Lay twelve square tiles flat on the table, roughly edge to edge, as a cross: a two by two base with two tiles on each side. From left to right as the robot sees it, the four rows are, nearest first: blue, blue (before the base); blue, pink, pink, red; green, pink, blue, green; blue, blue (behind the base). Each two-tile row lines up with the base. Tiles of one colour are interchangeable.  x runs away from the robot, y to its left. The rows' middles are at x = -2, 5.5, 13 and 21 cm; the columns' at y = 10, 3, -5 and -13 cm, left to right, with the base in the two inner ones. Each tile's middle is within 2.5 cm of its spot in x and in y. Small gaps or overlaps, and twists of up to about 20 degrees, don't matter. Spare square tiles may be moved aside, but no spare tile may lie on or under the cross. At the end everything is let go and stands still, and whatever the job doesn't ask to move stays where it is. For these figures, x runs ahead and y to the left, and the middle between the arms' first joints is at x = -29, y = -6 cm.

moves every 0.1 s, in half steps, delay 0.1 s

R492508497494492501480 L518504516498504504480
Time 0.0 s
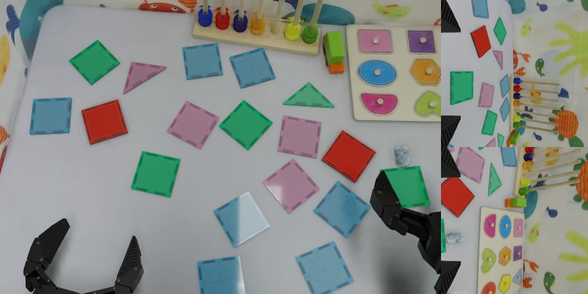C570 R576661300498557582600499504108e600643173 L456669281523530593597497477108e431614147

R483518496490482501480 L535508531497508508480
R473528495484468498483 L568508562497516506483e433568557
R463542488475458494492 L593514583492522503491e418598590
R463542490475456490500e592458577 L607510592492526503500
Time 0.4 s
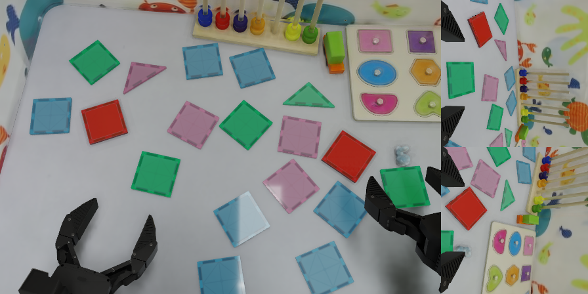C570 R570666298483565574598501522089e607640179 L465673289528536589595500469088e425623154

R461542492477454490500e597442585 L606506594494524503500
R461548488477452486500 L604506594494522503500
R458548484476452484500 L604508594492522503500
R456546484478452482500 L604510594492524505500e516584663
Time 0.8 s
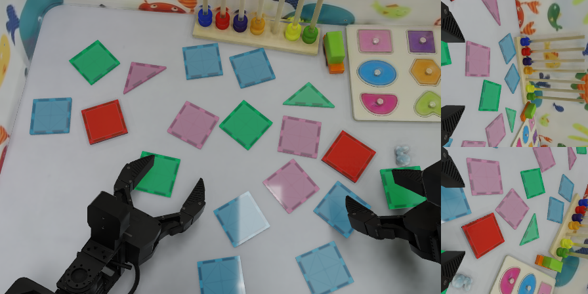C570 R561676295467578552585501553088e622631196 L486677307541544580589500454088e421645179

R458546486480452482500e535446615 L604510596494524505500e523564669
R469532491486466485500e525454588 L602514595495524507500
R486520497493480489500 L604514592493524507500
R492508499497490494500 L577508569494518505500
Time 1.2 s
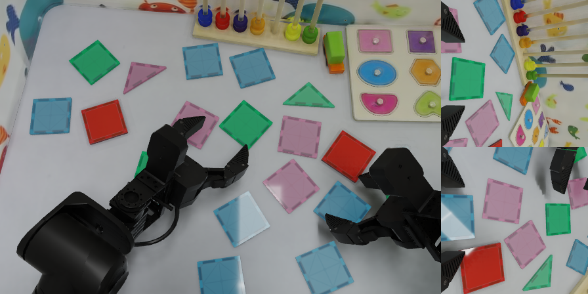C570 R554684292464587532567500574088e628624214 L506682325552551569580500440088e426657209

L549502545498510502500
Re509482507 L522504520
Re509484505 L509502505
R504502502
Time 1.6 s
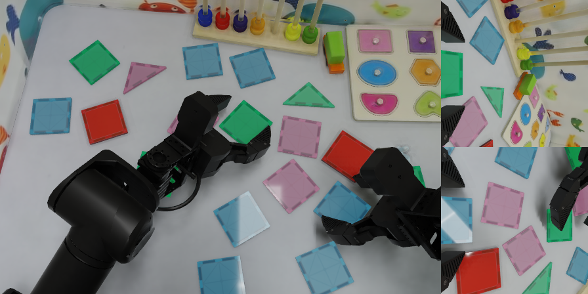C570 R553684291464588531565500576088e629622217 L515682333556553564576500435088e431659223

hold
hold
hold
hold
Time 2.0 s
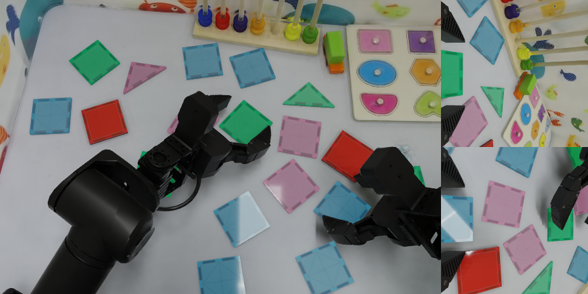C570 R553685292464588531565500576088e629622217 L515682333556553564576500435088e431659223

R500520500 L502522502
R498542500 L502542502
R497540492 L502540498
R497524490 L500526498
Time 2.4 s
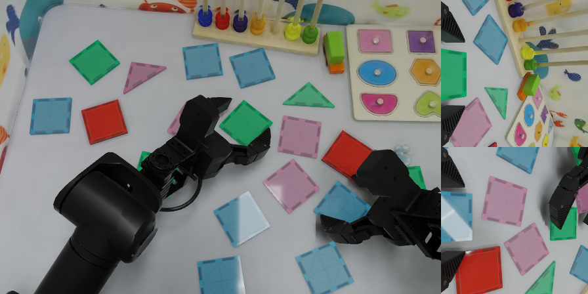C570 R553689292465588532565499576088e629622216 L515687333556552565576500435088e431659223

R498510496498500502493 L500508500500500500493
R500506498498500500493e506488503 L500504500498500500493e489496509
R502502500500500500478e507488505 L500500500500500500478e487496509
R502498502500500500481 L498500502500500502481
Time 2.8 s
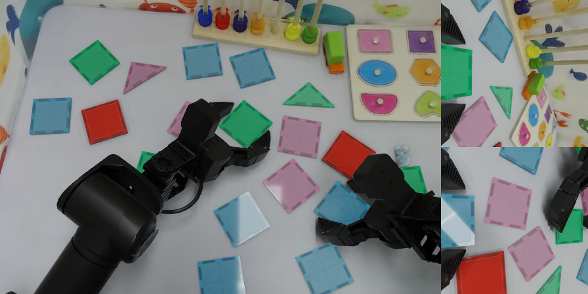C570 R552691291464588531565500576082e629621216 L516689333556553564576499435081e430659223

R500490498500500500486 L500488500500500500486
R500480498500500500491 L500478500500500500491
R483456512502494500482 L485456485500500500482
R470440523502488500482 L469438471502500500482
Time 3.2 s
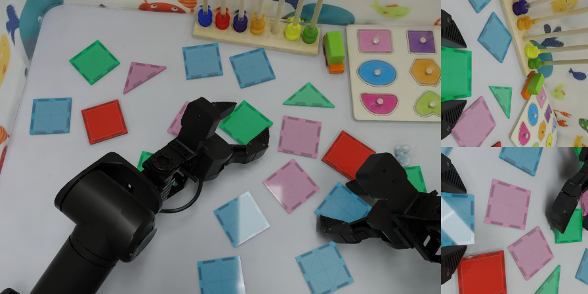C570 R552689291464589529565501576075e629621218 L515687332556554563575499434074e428658223

R440448544504476502482e476496583 L438452444502500500482
R421470554502468502490e470488599 L420476417
R417486558502464500490 L410494406
R417492556502464500490 L414494406
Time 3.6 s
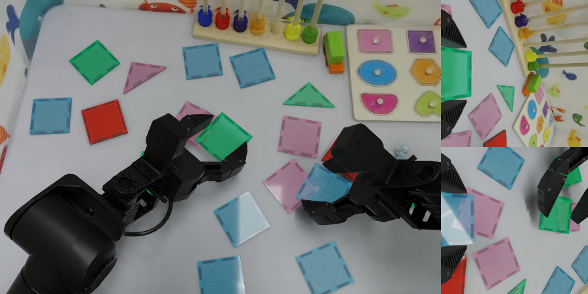C570 R540682298459588523550501586075e624620233 L503679319556553564575500434074e418654211

R417498554502464500490 L412498406
R417502554502466498490 L410502404
R421508552502466498490 L410508402
R419510552502464500490 L410512402
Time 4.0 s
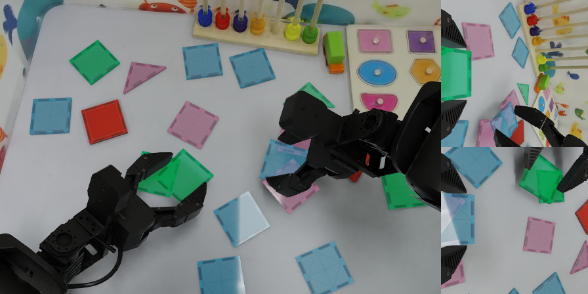C570 R523682309454588512527501596075e614617250 L485678301556552564575500434074e406640187

R446516540502474498490 L408516403
R468518525500486498490 L408518403
R487512511500494498490 L431522428
R496504504 L453524454
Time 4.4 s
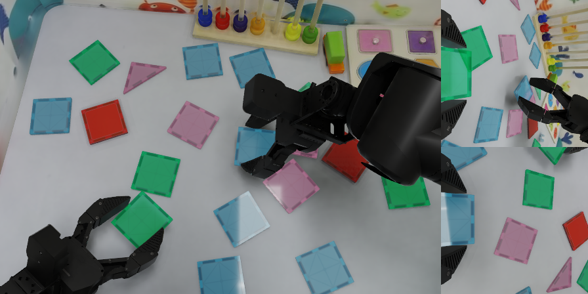C570 R513684316453588505511500599075e606614259 L469680282556553564575500434074e403621166

L480510482
L491504495
L500496502
hold
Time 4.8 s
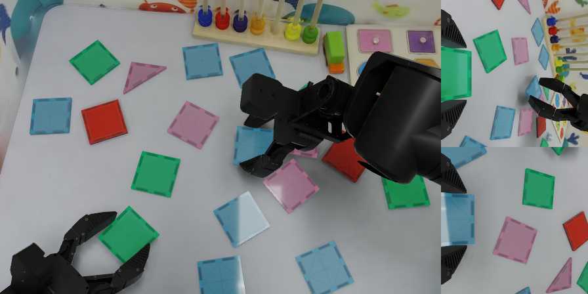C570 R512685316453588505511500599075e605614260 L464683278556554563575500434074e403616162

hold
hold
hold
hold
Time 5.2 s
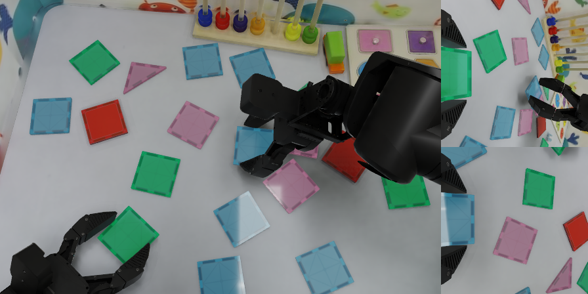C570 R512685316454588505511500599075e605614260 L464683278556554563575500434074e403616162

hold
hold
R500520500 L498520500
R500540502 L498540502
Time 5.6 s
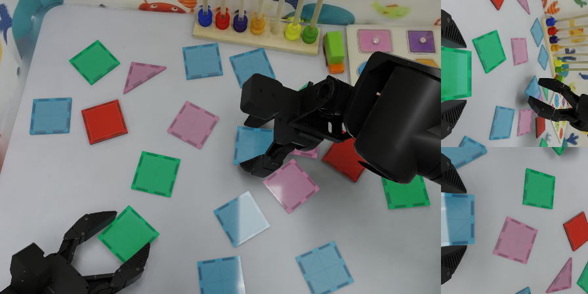C570 R512685316453588505511500599074e605614260 L464683278556553564575500434074e403616162

R504540500 L498538500
R502526498 L500522500
R500510500500500500514 L500510500502500500514
R500506498498500500513 L500506500502500500512
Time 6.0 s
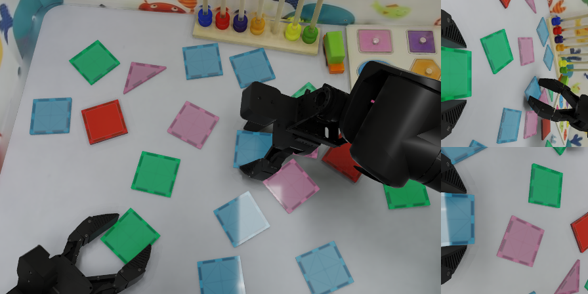C570 R513690316453588505511500599075e605616259 L464688278556553564575500434075e404619164

R500492500500500500512 L500492500500500500512
R500480500500500500507 L500480500500500500507
R481456510501508510500 L503462510500496500500
R464442522502514520500 L504452520498490500500
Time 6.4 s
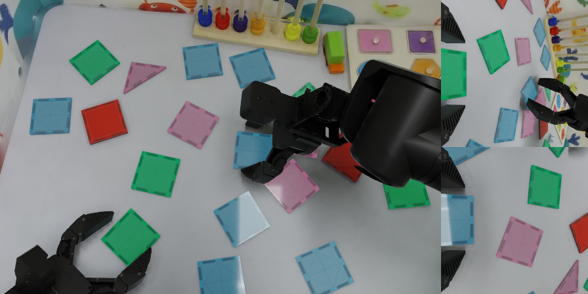C570 R512688316453588505512500599087e605617259 L464686279555553564576500435087e404618163

R431458537507526535500 L510454539500482500500
R408480547511536547500 L515466553502476500500
R399502540511538551500 L518480542502482498500
R404510542513538549500 L515488527500490498500
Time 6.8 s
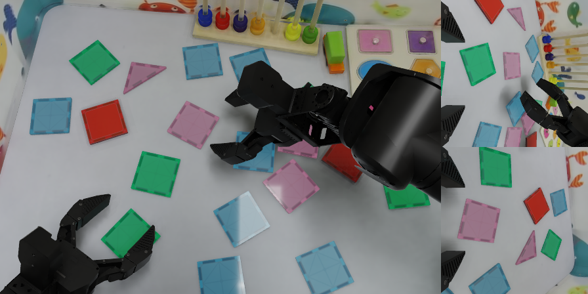C570 R497680326434571524531497595088e602625254 L466678287546553571584500445087e406621163

R430518523507526535500 L505498514
R457526510504516522500 L505496506
R483516510503510510500e480528478
R494510499
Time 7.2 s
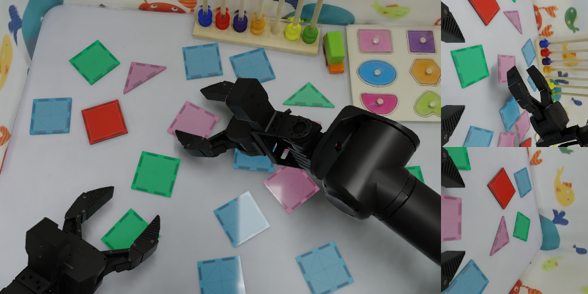C570 R484682331425553540547500588088e595638246 L467677289544553572585500448087e408624164

hold
hold
hold
hold
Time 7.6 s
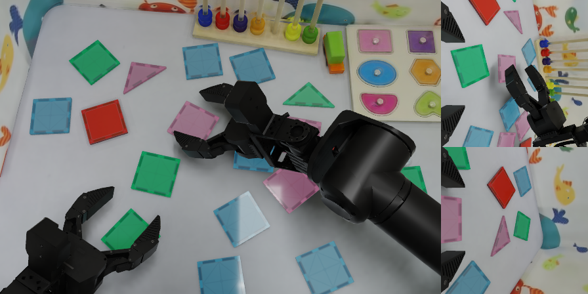C570 R484682331426553541548500588088e594639245 L467677289544553572586500448087e408624164

hold
R500522500
R502544500
R504546498
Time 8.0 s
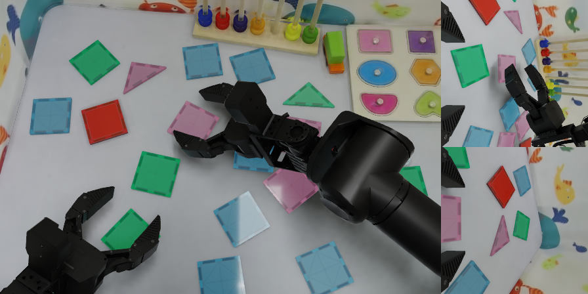C570 R484684332425552541548500588088e593640244 L467678289544553572586500448087e408625164

R502530496
R498510498500498500493
R500506498500498500493
R500504500500500498478
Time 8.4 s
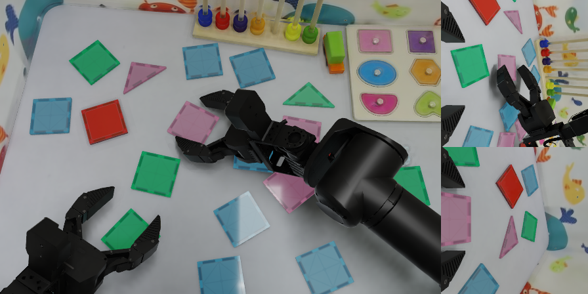C570 R484689331425552541548500588086e593641243 L467678289544553572586500448087e408625164

R502502502500500498481
R500500502500500500487
R500500500500500500492
R500502500500500500492
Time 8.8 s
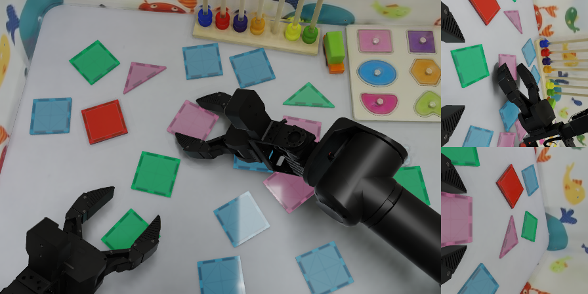C570 R484689332425553541548500588074e593641244 L467678289544553572586500448087e408625164

R500502500500500500492
R500490500
R500478500
R509458489500490500490
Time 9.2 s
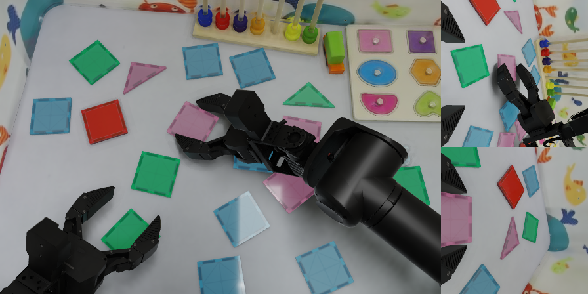C570 R484689331425553540547500588074e593640244 L467678289544553572586500448087e408625164

R520448478500480500490
R542464458502460500490
R552486439502446500490
R552510457502460498490
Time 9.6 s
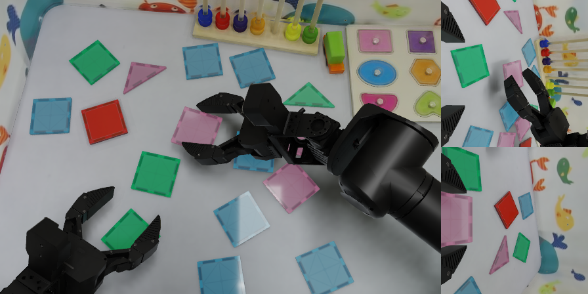C570 R488681322417552521526501597074e600635245 L467678289544553572586500448087e408625164

R534514475502476498490
R513508487500490500490
R506504499
hold
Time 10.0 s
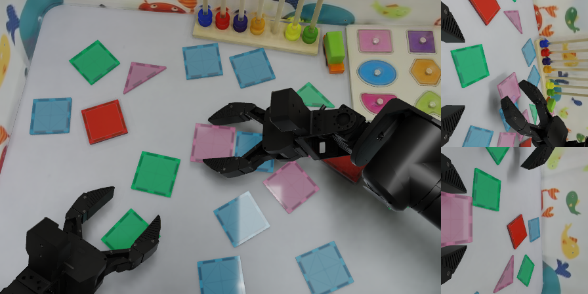C570 R494683317416553509511500599074e605632245 L467678289544553572586500448087e408625164

hold
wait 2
R500520500
R502540498
R502540496
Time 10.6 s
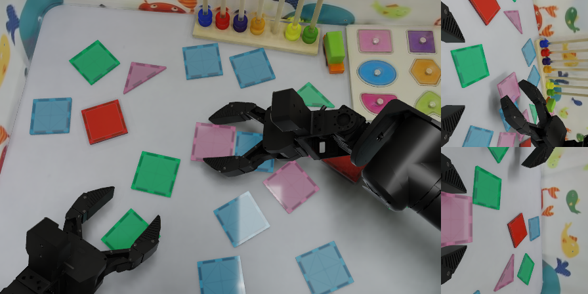C570 R494685318415552509511500599074e605632245 L467678289544553572586500448087e408625164

R500524496
R498508498502498500514
R500504498500498498513
R500492498500500498512
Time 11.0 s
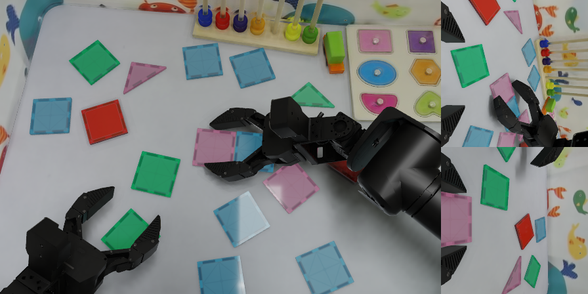C570 R494689317415553509511500599079e604634244 L467678289544553572586500448087e408625164

R498478500500500500506
R505458487502512498500 L503498512500494500500
R512446477502526496500 L507496525502488500500
R521458444499542494500 L517498547502478500500
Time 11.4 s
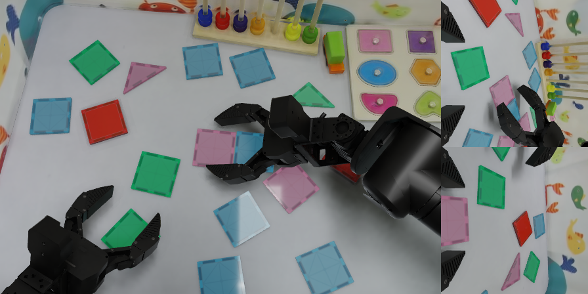C570 R495684316417554515518500598087e607633242 L467678291541554574587500451087e409627165

R529480423497558490500 L518508563500472500500e536572541
R531498405493562489500 L527510570502470498500e547580552
R527498405491562491500 L525516568502470498500
R529504407491564493500e455572390 L523516548502480498500
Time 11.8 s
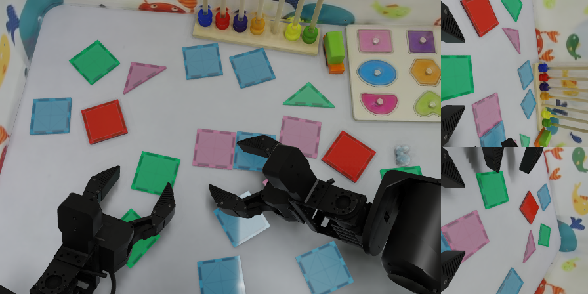C570 R503681304436561547558499581087e613637226 L469680303524554581596501471087e417639172

R525506407489564495500e432576378 L517512532502488498500
R515514424490546499500 L506510516500494500500
R505514449492526503500 L502504504e483500514
R506510479496512500500 Le479496508
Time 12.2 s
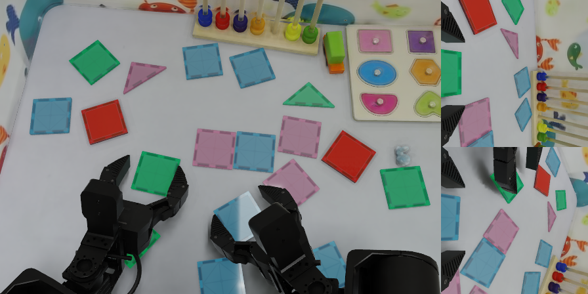C570 R508683289460566563584499553087e603648208 L472682308518553583598499479087e423646177

R499502492
hold
hold
hold
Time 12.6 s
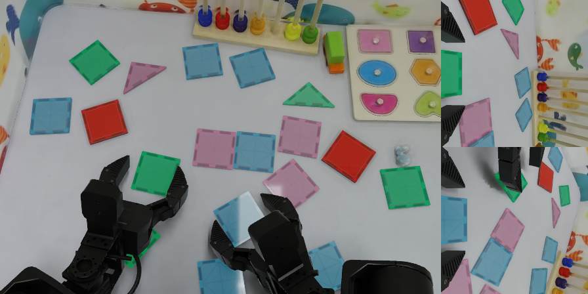C570 R508684287462567564586500551087e602649205 L472682308518553583598500479087e421646178

R500518502 L500522502
R500540504 L500544502
R500542496 L500542498
R501528494 L500524496
R500512496500500500494 L500508498500500500493
